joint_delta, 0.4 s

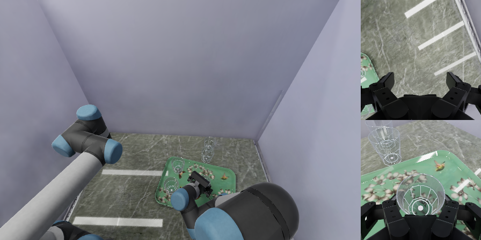R joints -151 -77 149 -185 -134 59, 345 -153 87, 58 -47 -67, -63 -78 1, 56. L joints -196 -108 116 -98 -90 -168, 379 335 276, 0 0 -100, 48 88 0, 85. Camera -56 -27 980, 71 2 -71, 5 -100 1

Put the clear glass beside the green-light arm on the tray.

R614485534487492510484 L500500500500500500501
